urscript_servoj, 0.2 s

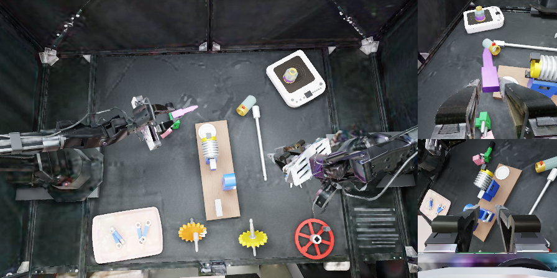R joints 23 -30 29 -34 63 -84, -18 -147 290, 27 62 -74, 53 -73 -42, 21. L joints 16 -22 60 -22 -17 26, 124 118 191, 36 -85 -38, -93 -36 -9, 19. Camera -158 24 1053, 23 -1 -97, -4 -100 0
servoj([0.4083, -0.5184, 0.4983, -0.5984, 1.1042, -1.4671]) # right
rq_move(158) # right
servoj([0.2794, -0.3924, 1.0434, -0.3861, -0.2920, 0.4484]) # left
rq_move(165) # left

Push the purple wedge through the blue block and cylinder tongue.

servoj([0.2229, -0.3556, 1.2174, -0.2105, -0.6563, 0.2800]) # left
rq_move(255) # left
